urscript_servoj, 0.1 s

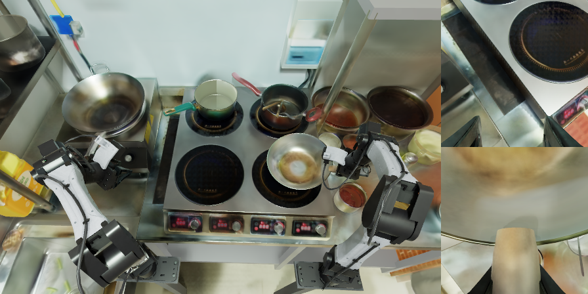R joints -17 100 77 -58 -7 -85, 343 -381 262, 19 7 -98, 92 -37 15, 26. L joints 43 75 76 -81 44 74, 247 370 407, 57 -42 -71, -58 -81 1, 48. Camera -131 45 1083, 57 3 -82, 4 -100 -1
servoj([-0.2922, 1.7404, 1.3354, -1.0057, -0.1265, -1.4823]) # right
rq_move(186) # right
servoj([0.7554, 1.3050, 1.3216, -1.4076, 0.7677, 1.2984]) # left
rq_move(131) # left

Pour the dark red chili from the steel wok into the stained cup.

servoj([-0.3001, 1.7703, 1.2802, -1.0400, -0.2705, -1.5133]) # right
rq_move(255) # right
rq_move(134) # left
